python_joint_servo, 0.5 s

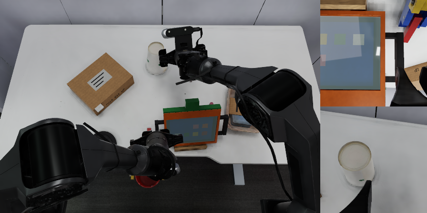R joints 35 132 -85 -70 22 88, 495 -56 165, 67 5 -74, 12 -99 4, 91. L joints -69 119 -53 65 39 47, 224 22 126, 53 6 -84, -12 99 0, 20. Camera 10 -2 857, 39 2 -92, 1 -100 -1
right.servo_j([0.614, 2.300, -1.478, -1.222, 0.382, 1.529])
right.gripper.move(0.091)
left.servo_j([-1.203, 2.080, -0.931, 1.134, 0.686, 0.825])
left.gripper.move(0.020)

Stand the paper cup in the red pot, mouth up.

right.servo_j([0.668, 2.440, -1.624, -1.319, 0.319, 1.602])
right.gripper.move(0.092)
left.servo_j([-1.208, 2.088, -0.934, 1.124, 0.677, 0.845])
left.gripper.move(0.021)
